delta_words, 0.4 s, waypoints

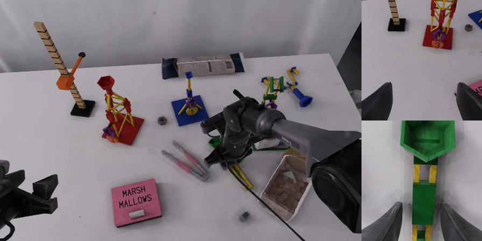R 105 690 348, 0 100 1, 87 0 49, 38. L -298 495 219, 12 61 78, 99 0 -15, 60. Camera 707, -3 82 58, 100 4 0

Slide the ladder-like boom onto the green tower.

R right 1 down 2 near 1 tipaway 0 close 8 L tipaway 0 open 1
